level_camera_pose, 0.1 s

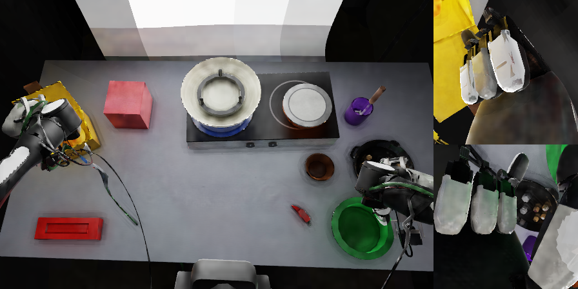R 388 796 122, -18 98 -8, -90 -20 -37, 38, tips 44 103 67, 46 39 74, 26 75 5, 39 74 -10, 51 73 -28. L -448 776 347, 14 92 38, -98 7 18, 80, tips 14 -126 78, 16 -19 82, 18 -73 13, 35 -73 3, 51 -72 -7. Camera 870, -3 93 36, 100 4 0
R597699280482598492410480463038t500500500i500500500m500500500r500500500l500500500 L388694337514592538402507518080t500500500i500500500m500500500r500500500l500500500

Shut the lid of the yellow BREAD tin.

R597699280482598492409480463043t500499500i500501500 L387694337513592537402507518086
